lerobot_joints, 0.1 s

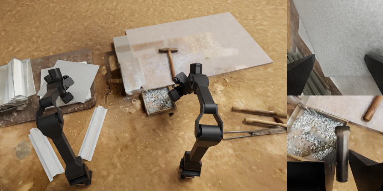R joints -9 100 75 -42 -19 -36, 408 -258 107, 42 26 -87, 52 -86 -1, 15. L joints 17 123 86 -13 -17 71, 507 454 50, 50 45 -74, -55 -49 -68, 82. Camera -119 -40 925, 53 -2 -85, -6 -100 -1
{"right_j1.pos": -9.1, "right_j2.pos": 99.9, "right_j3.pos": 74.9, "right_j4.pos": -41.5, "right_j5.pos": -18.9, "right_j6.pos": -36.1, "right_grip.pos": 17, "left_j1.pos": 16.5, "left_j2.pos": 122.8, "left_j3.pos": 85.8, "left_j4.pos": -13.2, "left_j5.pos": -17.0, "left_j6.pos": 70.6, "left_grip.pos": 95}

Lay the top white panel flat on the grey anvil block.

{"right_j1.pos": -9.1, "right_j2.pos": 99.9, "right_j3.pos": 74.9, "right_j4.pos": -41.5, "right_j5.pos": -18.9, "right_j6.pos": -36.1, "right_grip.pos": 0, "left_j1.pos": 14.9, "left_j2.pos": 122.9, "left_j3.pos": 84.5, "left_j4.pos": -13.2, "left_j5.pos": -16.1, "left_j6.pos": 70.4, "left_grip.pos": 100}
